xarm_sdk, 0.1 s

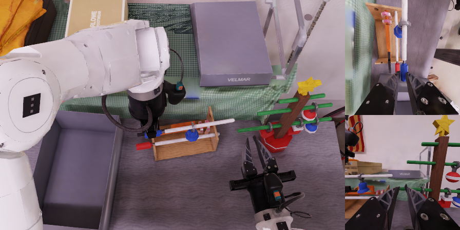R 360 -179 36, 98 19 -1, 19 -98 0, 20. L 380 60 62, -21 -4 -98, -96 -18 21, 16. Camera 24 3 876, 44 0 -90, 1 -100 0
right.set_servo_cartesian([359.5, -178.7, 35.9, -163.6, -89.5, -5.7])
right.set_gripper_position(193)
left.set_servo_cartesian([379.7, 60.3, 62.2, 168.0, 0.1, -79.3])
left.set_gripper_position(153)

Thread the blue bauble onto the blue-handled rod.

right.set_servo_cartesian([367.5, -209.6, 29.7, -185.4, -89.6, 16.0])
right.set_gripper_position(196)
left.set_servo_cartesian([377.6, 75.3, 63.1, 168.4, 0.0, -79.2])
left.set_gripper_position(0)
